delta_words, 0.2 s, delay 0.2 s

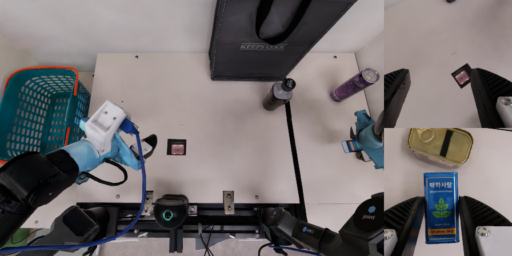R 523 615 116, 39 92 0, 10 -4 -99, 40. L -138 476 129, 38 78 51, 81 0 -59, 70. Camera 863, -1 96 27, 100 1 0

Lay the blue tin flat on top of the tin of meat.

R right 38 up 8 away 4 tipaway 1 cw 1 tipright 1 close 40 L right 0 tipaway 0 open 1
